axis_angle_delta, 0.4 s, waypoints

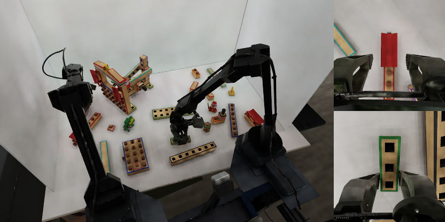R 216 -35 40, 1 1 -100, -98 22 -1, 31. L 453 366 147, -33 33 -89, 70 72 1, 56. Camera -220 190 828, 60 -24 -76, -38 -92 -1

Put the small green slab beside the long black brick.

right position: -0.4 -0.2 -0.2; rotation: -0.63 0.24 0.74 0.7; gripper: 0.0
left position: 0.0 -0.1 -0.1; rotation: 0.21 -0.79 -0.57 0.7; gripper: 5.6
